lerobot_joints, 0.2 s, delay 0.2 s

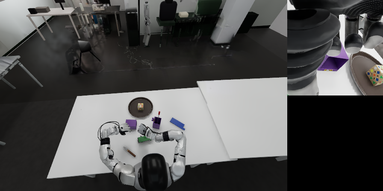R joints -90 -36 100 -17 -22 32 28, 317 34 126, 32 -24 -92, -49 -87 5, 46, tips -9 -72 133, -10 -131 132, 4 -79 86, 19 -84 84, 33 -87 74. L joints -50 58 -32 38 35 -71 -23, 315 172 127, 4 -2 -100, 43 -90 3, 34, tips -13 73 136, -14 120 135, -1 79 85, 14 83 83, 28 83 77. Camera -73 42 1062, 64 -2 -77, -6 -100 -2
{"right_j1.pos": -90.1, "right_j2.pos": -35.7, "right_j3.pos": 99.9, "right_j4.pos": -17.5, "right_j5.pos": -22.1, "right_j6.pos": 32.2, "right_j7.pos": 27.7, "right_grip.pos": 54, "right_thumb_x.pos": -9.3, "right_thumb_y.pos": -72.1, "right_thumb_z.pos": 133.4, "right_index_x.pos": -9.9, "right_index_y.pos": -131.2, "right_index_z.pos": 131.9, "right_middle_x.pos": 3.8, "right_middle_y.pos": -79.4, "right_middle_z.pos": 85.9, "right_ring_x.pos": 18.6, "right_ring_y.pos": -83.6, "right_ring_z.pos": 83.7, "right_little_x.pos": 33.3, "right_little_y.pos": -87.4, "right_little_z.pos": 73.7, "left_j1.pos": -50.0, "left_j2.pos": 57.9, "left_j3.pos": -32.2, "left_j4.pos": 37.6, "left_j5.pos": 35.0, "left_j6.pos": -71.4, "left_j7.pos": -22.7, "left_grip.pos": 39, "left_thumb_x.pos": -13.0, "left_thumb_y.pos": 73.4, "left_thumb_z.pos": 135.5, "left_index_x.pos": -14.4, "left_index_y.pos": 120.1, "left_index_z.pos": 134.5, "left_middle_x.pos": -1.0, "left_middle_y.pos": 79.2, "left_middle_z.pos": 85.1, "left_ring_x.pos": 13.9, "left_ring_y.pos": 82.6, "left_ring_z.pos": 83.2, "left_little_x.pos": 28.3, "left_little_y.pos": 82.8, "left_little_z.pos": 76.7}

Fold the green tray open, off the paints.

{"right_j1.pos": -87.8, "right_j2.pos": -35.9, "right_j3.pos": 90.9, "right_j4.pos": -15.5, "right_j5.pos": -8.7, "right_j6.pos": 36.2, "right_j7.pos": 36.5, "right_grip.pos": 52, "right_thumb_x.pos": -9.3, "right_thumb_y.pos": -72.1, "right_thumb_z.pos": 133.4, "right_index_x.pos": -9.9, "right_index_y.pos": -131.2, "right_index_z.pos": 131.9, "right_middle_x.pos": 3.8, "right_middle_y.pos": -79.4, "right_middle_z.pos": 86.0, "right_ring_x.pos": 18.6, "right_ring_y.pos": -83.6, "right_ring_z.pos": 83.9, "right_little_x.pos": 33.3, "right_little_y.pos": -87.4, "right_little_z.pos": 73.7, "left_j1.pos": -50.0, "left_j2.pos": 57.9, "left_j3.pos": -32.2, "left_j4.pos": 37.6, "left_j5.pos": 35.0, "left_j6.pos": -71.4, "left_j7.pos": -22.7, "left_grip.pos": 41, "left_thumb_x.pos": -12.9, "left_thumb_y.pos": 73.8, "left_thumb_z.pos": 135.4, "left_index_x.pos": -14.3, "left_index_y.pos": 119.6, "left_index_z.pos": 134.5, "left_middle_x.pos": -1.0, "left_middle_y.pos": 79.2, "left_middle_z.pos": 85.1, "left_ring_x.pos": 13.9, "left_ring_y.pos": 82.6, "left_ring_z.pos": 83.3, "left_little_x.pos": 28.3, "left_little_y.pos": 82.8, "left_little_z.pos": 76.7}
